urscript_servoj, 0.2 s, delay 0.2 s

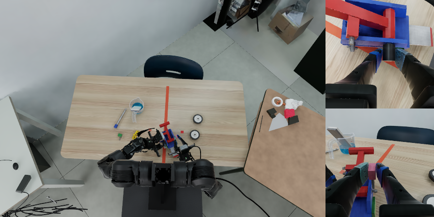R joints -14 22 -42 64 24 -10 56, 226 -75 113, 93 37 3, 37 -93 -4, 9. L joints -12 -34 59 82 -29 -22 17, 199 4 61, 18 -70 -69, -91 -39 16, 17. Camera -41 -6 1324, 35 1 -94, 2 -100 -1
servoj([-0.2404, 0.3850, -0.7402, 1.1107, 0.4235, -0.1713, 0.9691]) # right
rq_move(230) # right
servoj([-0.2085, -0.5915, 1.0257, 1.4371, -0.4982, -0.3871, 0.2955]) # left
rq_move(207) # left

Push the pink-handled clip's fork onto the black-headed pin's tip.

servoj([-0.2315, 0.3788, -0.7433, 1.0850, 0.4246, -0.1519, 0.9766]) # right
rq_move(255) # right
rq_move(255) # left
